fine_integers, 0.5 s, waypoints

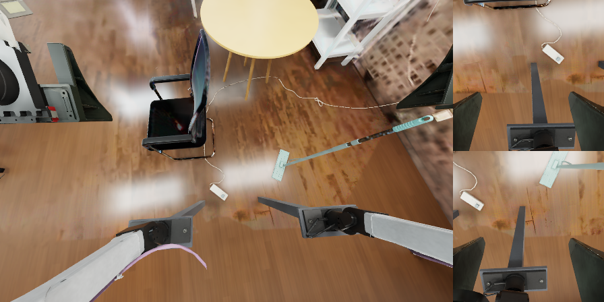R 287 -368 1225, 46 -4 -89, -7 -100 2, 87. L 289 351 1229, 50 -1 -86, -3 -100 0, 87. Camera 134 81 1452, 28 -4 -96, -6 -100 2
28720,-36836,122534,30206,-937,7367,8700,28861,35148,122858,30283,-421,8197,8700

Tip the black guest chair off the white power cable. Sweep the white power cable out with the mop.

31433,-44883,116463,25484,-8780,8139,8700,33882,28992,114781,29077,-3247,13271,8700
